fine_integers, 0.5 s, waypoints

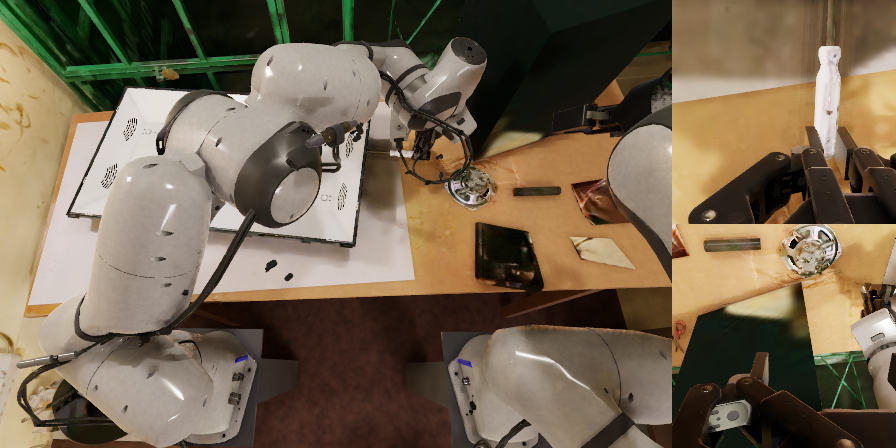R 344 -355 374, 45 3 -89, 1 100 4, 89. L 532 -173 32, 4 10 -99, 100 -9 4, 18. Camera 3 1 833, 37 4 -93, 2 -100 -4
34379,-35537,37408,261,26690,501,8854,53249,-17327,3228,-22870,-20884,-1515,1763

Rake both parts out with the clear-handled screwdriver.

34380,-35537,37410,260,26690,500,8856,53739,-17451,2976,-22043,-21409,-1008,10
